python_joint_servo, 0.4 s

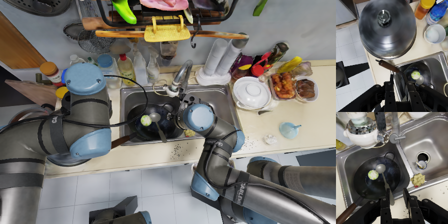R joints -35 -81 -126 -52 76 77, 410 -66 186, 32 -1 -95, -38 -92 -12, 32. L joints -86 -76 -111 -80 99 -68, 404 241 278, 5 18 -98, 95 -32 -1, 22. Camera 183 69 863, 37 -13 -92, -15 -99 8
right.servo_j([-0.603, -1.408, -2.194, -0.916, 1.319, 1.350])
right.gripper.move(0.032)
left.servo_j([-1.506, -1.330, -1.942, -1.402, 1.729, -1.180])
left.gripper.move(0.022)

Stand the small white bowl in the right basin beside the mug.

right.servo_j([-0.548, -1.703, -1.940, -0.853, 1.337, 1.442])
left.servo_j([-1.142, -1.325, -1.887, -1.440, 1.666, -0.875])
